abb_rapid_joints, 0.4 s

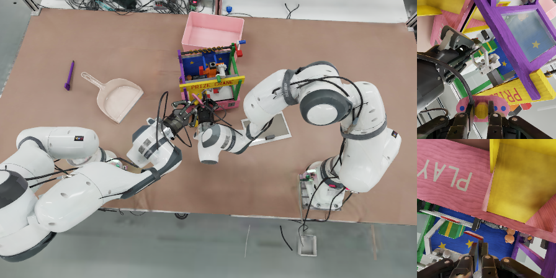R joints 50 43 33 -114 -113 91 -51, 336 54 128, 97 12 -20, -18 93 -33, 7. L joints 1 -50 -89 -157 128 152 16, 241 87 237, 80 -58 -17, 58 66 48, 18. Camera -207 10 1090, 32 1 -95, 5 -100 1
T_ROB_R: MoveAbsJ [50.1,42.6,32.6,-114.4,-112.6,90.7,-51.5], vmax, fine, tool0;
T_ROB_R: g_MoveTo 6.8;
T_ROB_L: MoveAbsJ [1.4,-49.6,-88.8,-157.1,128.0,152.2,15.8], vmax, fine, tool0;
T_ROB_L: g_MoveTo 17.9;

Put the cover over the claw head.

T_ROB_R: MoveAbsJ [49.2,42.7,32.7,-114.2,-112.5,92.5,-52.6], vmax, fine, tool0;
T_ROB_R: g_MoveTo 0.0;
T_ROB_L: MoveAbsJ [1.4,-49.7,-88.9,-157.1,128.0,152.2,15.8], vmax, fine, tool0;
T_ROB_L: g_MoveTo 0.2;
